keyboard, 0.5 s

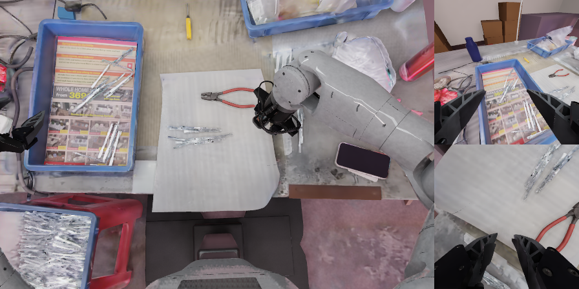R 135 813 229, -17 98 -13, -61 0 79, 33. L -413 619 207, 28 57 77, 94 1 -35, 79. Camera 866, 0 98 21, 100 0 0

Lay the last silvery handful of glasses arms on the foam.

R> d25 f1 w6 q6 z5
